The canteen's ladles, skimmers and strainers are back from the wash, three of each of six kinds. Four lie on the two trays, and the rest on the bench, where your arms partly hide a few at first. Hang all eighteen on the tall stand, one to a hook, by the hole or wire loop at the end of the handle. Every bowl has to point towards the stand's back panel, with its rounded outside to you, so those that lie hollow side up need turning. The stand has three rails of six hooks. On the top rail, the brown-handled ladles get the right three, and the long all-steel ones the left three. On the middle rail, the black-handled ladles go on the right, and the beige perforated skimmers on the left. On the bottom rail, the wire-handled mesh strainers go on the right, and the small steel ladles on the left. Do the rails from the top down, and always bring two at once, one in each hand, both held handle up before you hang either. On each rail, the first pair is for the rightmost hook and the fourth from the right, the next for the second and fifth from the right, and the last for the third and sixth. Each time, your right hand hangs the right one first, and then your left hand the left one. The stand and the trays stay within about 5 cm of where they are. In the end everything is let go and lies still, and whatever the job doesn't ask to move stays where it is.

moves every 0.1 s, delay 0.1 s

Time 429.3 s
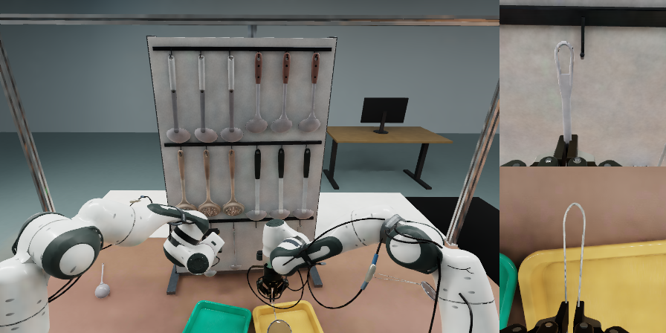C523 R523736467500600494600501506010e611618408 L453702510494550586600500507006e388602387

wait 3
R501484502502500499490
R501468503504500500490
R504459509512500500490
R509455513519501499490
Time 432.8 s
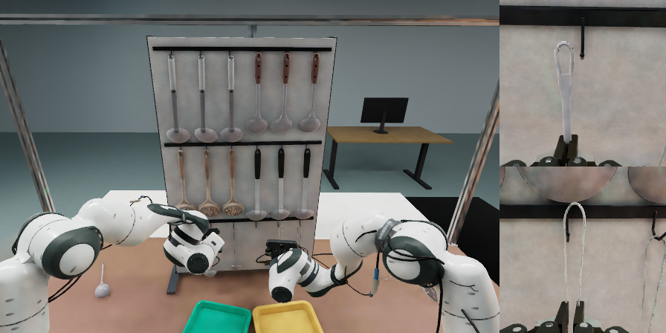C523 R534699514509518598600499491010e602611394 L453702510494550586600500507006e388602387

R497504508502496500490
R497504505501497501490
R496505502501497501490
R496504500501497501490
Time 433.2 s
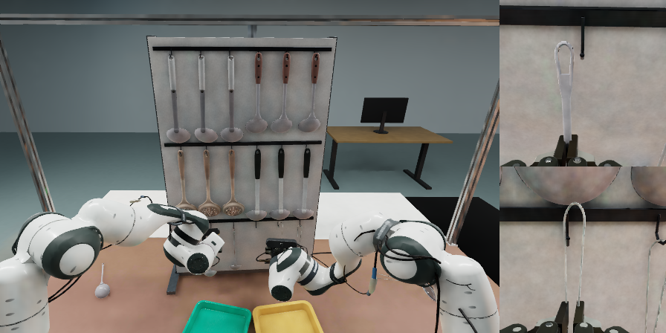C523 R534699517509517598600499491010e602611396 L453702510494550586600500507006e388602387

R497504499501496501490
R497504499501496501490
R498504498500497501490
R500504498
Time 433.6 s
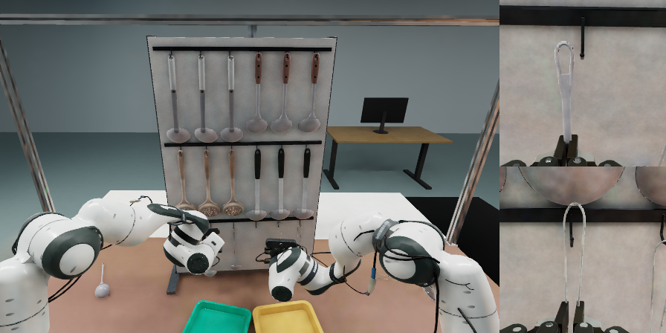C523 R534699517508515599600499492010e602612396 L453702510494550586600500507006e388602387

R500503497
R500501497
R501500497
R501499498
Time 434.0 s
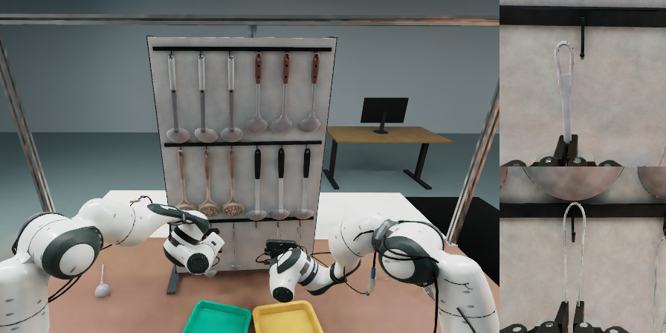C523 R533701517506516598600500494010e602612396 L453702510494550586600500507006e388602387

R502498498
R501497498
R501497498
R501497498
R501497499
R501497499
R501498499
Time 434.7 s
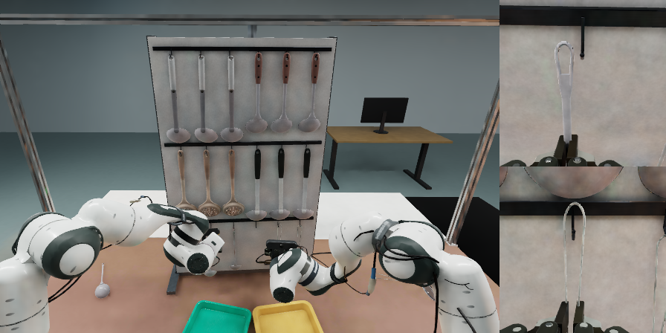C523 R533701517506516598600500494010e602612396 L453702510494550586600500507006e388602387

hold
hold
hold
hold
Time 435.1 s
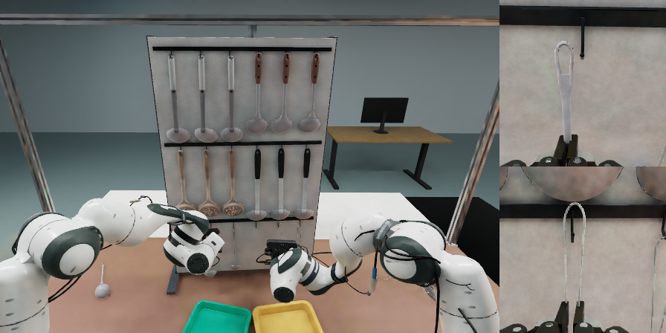C523 R534700516506516598600499494010e602611396 L453702510494550586600500507006e388602387

hold
R499502504
R498504507501501501490
R498505508
R496507510
R495508512
R494508512
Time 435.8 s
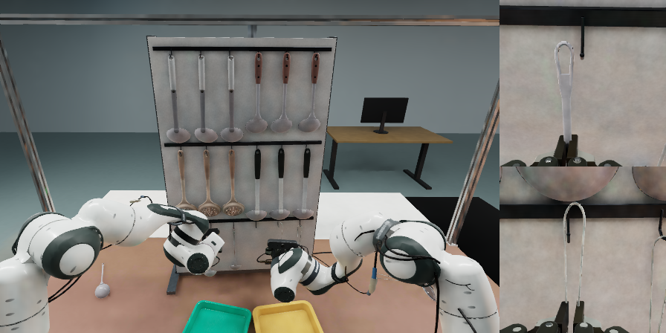C523 R535700517506516598600500493010e602612396 L453702510494550586600500507006e388602387

R493510513
R492510515
R492510514
R492509513
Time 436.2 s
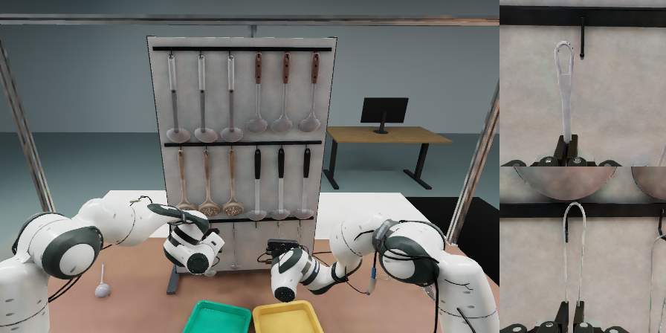C523 R535701518507516599600500493010e602612396 L453702510494550586600500507006e388602387

R492509511
R492508510
R493507510
R493507509
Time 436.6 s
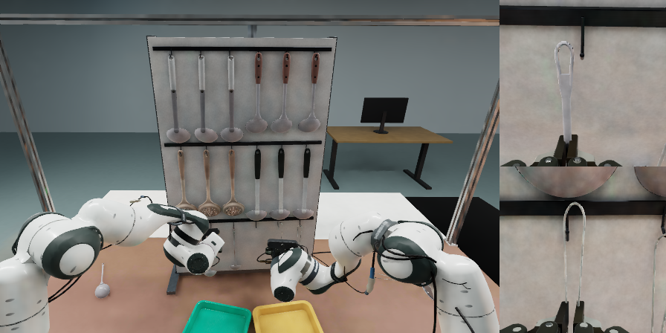C523 R534702519507516599600500493010e601613398 L453702510494550586600500507006e388602387

R495505506
R497503504
hold
R501497499
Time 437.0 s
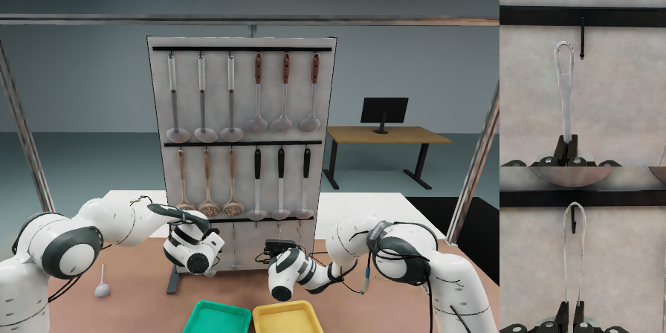C523 R533704521507516598600501493010e600615399 L453702510494550586600500507006e388602387

R501496498
R502497497
R502497497
R502497497
R502497497
R502497498
R502497498
R502497498
R502498498
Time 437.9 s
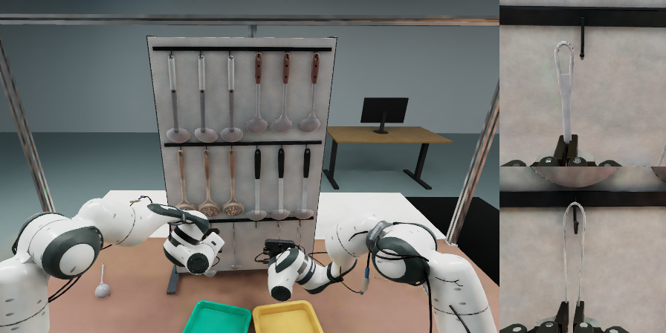C523 R532703521507516599600501493010e600616400 L453702510494550586600500507006e388602387

R503498498
R503499498
R503500498
R502501498
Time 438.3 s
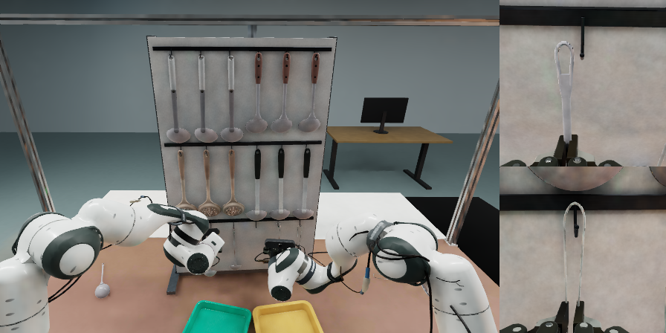C523 R532703521507515599600500493010e600615399 L453702510494550586600500507006e388602387

R502501499
hold
hold
hold
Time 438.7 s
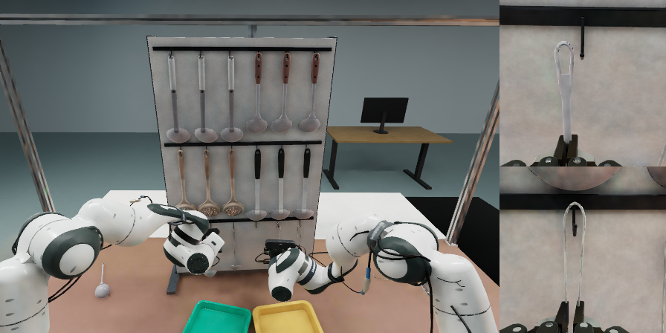C523 R533703521507515599600500493010e600615399 L453702510494550586600500507006e388602388

hold
R500501503 L502501501
R500502504 L503501503
R500503506 L504502504
R499504508 L505502505
R498506509 L505503506
R497507510 L505503506
R496509512 L504504506
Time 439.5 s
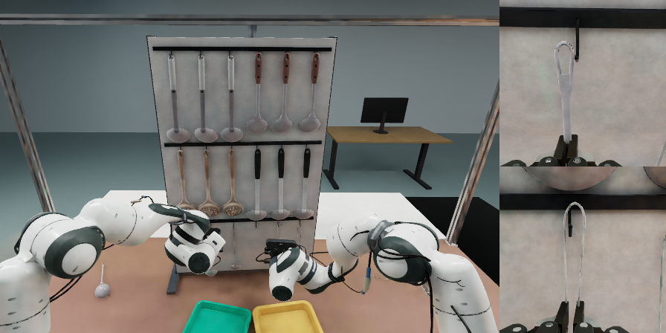C523 R534703521507515599600500493010e601615399 L454702511495550586600500507006e389602389

R495511514 L504504506499500501494
R495511514 L503503505
R495513515 L502503505
R494515516 L501503505
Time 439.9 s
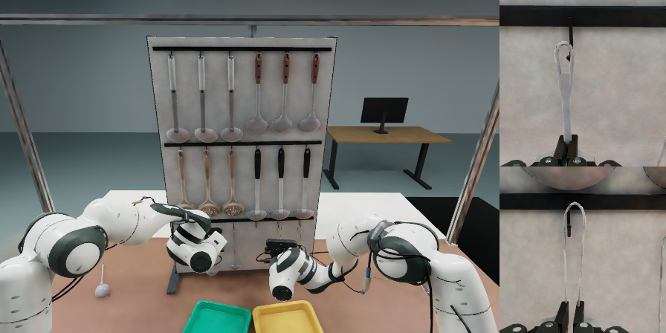C523 R534703522507515599600500493010e600615400 L455703513494551586600500506006e390603390

R494517516 L500503505
R494518516 L499504506
R494515514 L499503505
R494513513 L499502504
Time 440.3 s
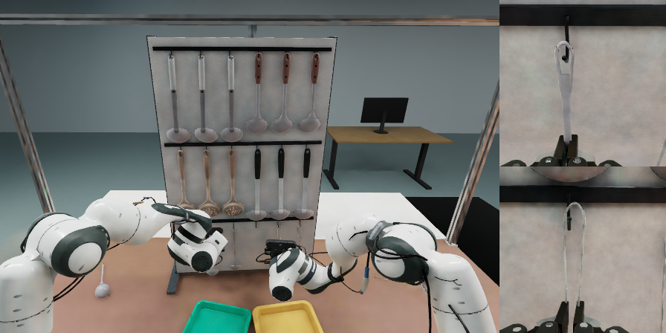C523 R534705523507516599600499493010e600616401 L456704514494551586600501506006e390604391

R494510512 L499502503
R495509512 L498501503
R495508511 L498501502
R495508511 L498501502
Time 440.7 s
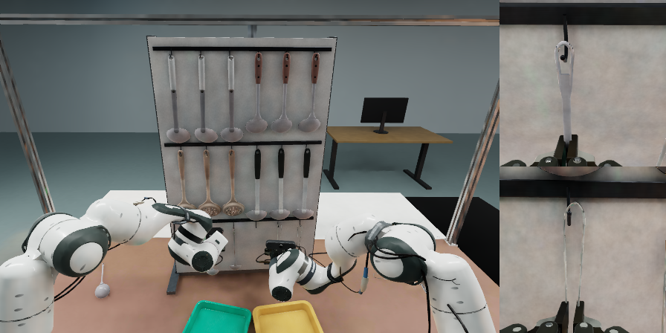C523 R534706523507516599600499493010e600617402 L456704514494551586600501506006e391604391

R495508510 L498501502
R495507507 L499501501
R495505504
R496502501
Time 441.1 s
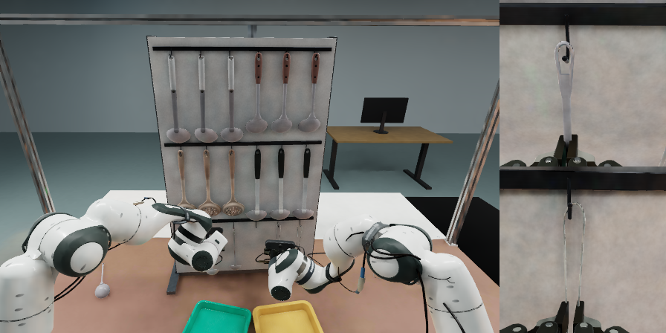C523 R533708526507515599600500492010e599619403 L455704514494551586600501507006e391604392

R498500498
R499500497
R499500497
R500499497
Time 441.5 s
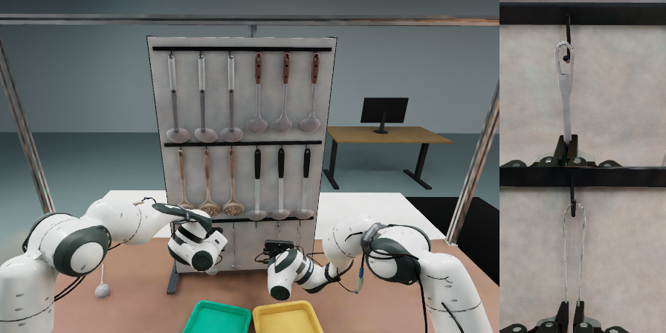C523 R533708526507515599600500493010e599620404 L455704514494551586600501507006e391604392

R500499498
R501498498
R501498499
R502498499
R502498499
R502498499
R501498499
R501498499
R501498499
R501498499
R501498498
R501499498
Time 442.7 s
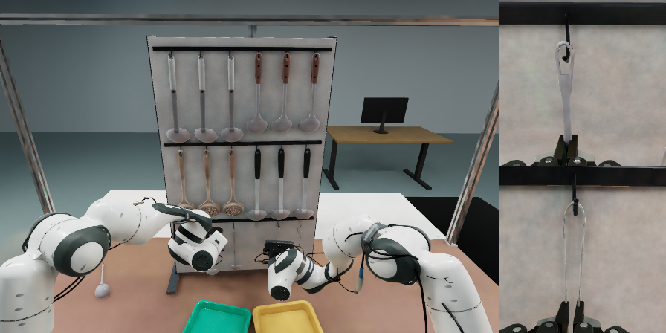C523 R532708526507515599600500493010e599620404 L455704514494551586600501507006e391604392

R501499498
R502500498
R502501498
R502501498
R502501499
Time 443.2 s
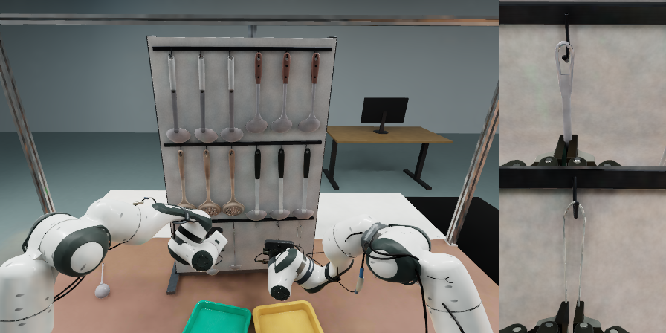C523 R532708526507515599600500493010e599620403 L455704514494551586600501507006e391604392

hold
hold
hold
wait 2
R500500500500500501532 L499500502
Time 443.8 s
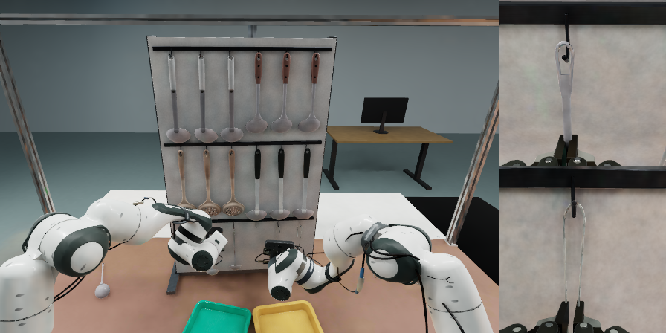C523 R533708526507515599600500493010e599619403 L455704514494551586600501507006e390604392

R500500500500500501532 L498501504500501501494
R500500496500500501532 L498503506
R499499492500500500523 L498504507
R499499489500500500510 L499504509
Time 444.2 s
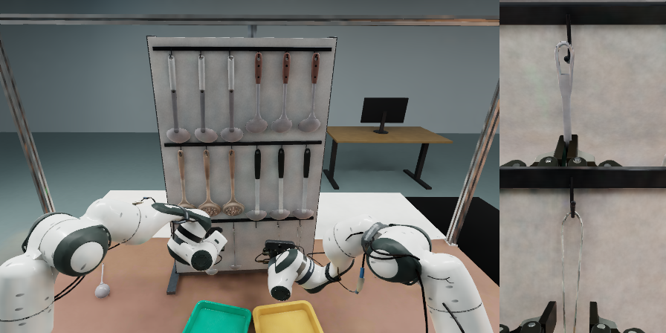C523 R533708526506515599600501493042e599619403 L454705515494551586600501506006e390604392

R499498487 L501505510
R500497486 L501504511
R501497485 L501504513
R501497485 L500504513
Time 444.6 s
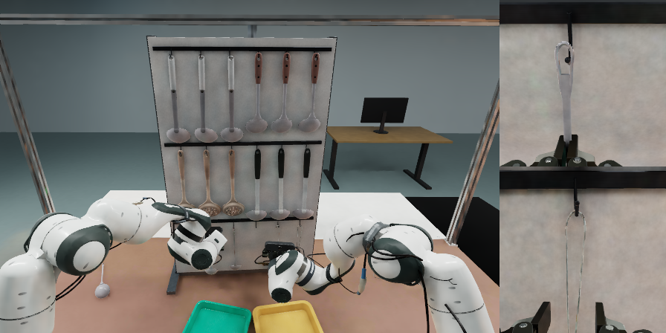C523 R532708522505516599600501494042e599618401 L454705517494552585600501507006e391605394

R501497485 L501505513
R501496485 L501506510
R501496486 L501507507
R501495485 L501505505
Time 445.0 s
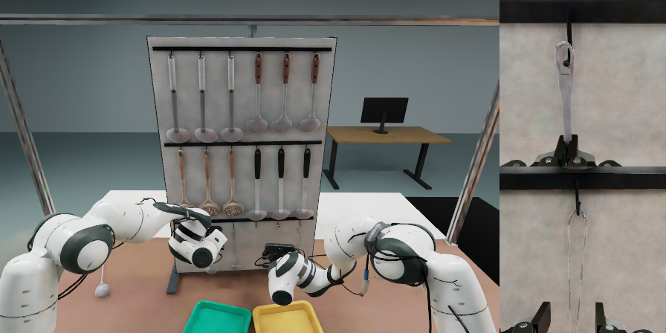C523 R532707518505517598600501495042e599616399 L454707519494552585600501507006e391606395

R501495485 L501503504
R501495485 L501501504502502500494
R501495485 L501499504503502500494
R501495485 L501500504
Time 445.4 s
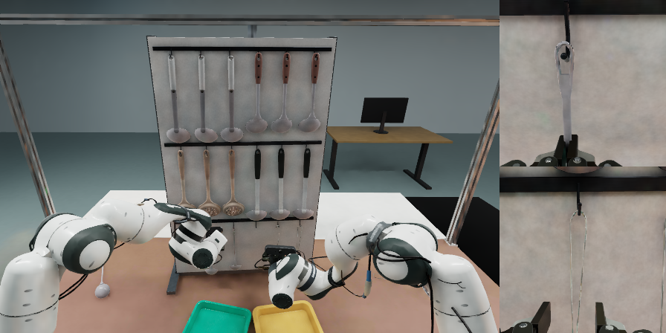C523 R532707515505517598600501495042e599614397 L454708519494552585600502506006e391607396

R501495485 L501500502
R500495486 L502501501
R500495487 L502500500
R500495489
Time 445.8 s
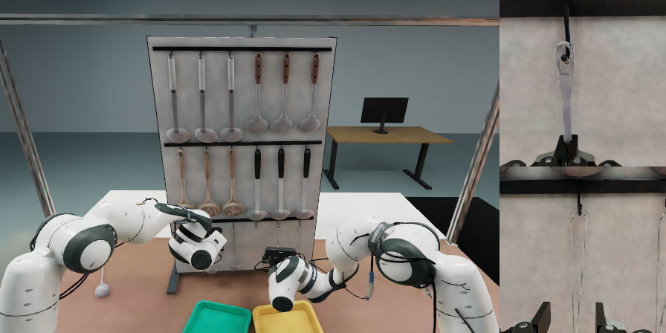C523 R531706511505517598600501495042e599613396 L454708520495551586600501505006e391607396

R500495489
R501495489
R501496490
R500496492
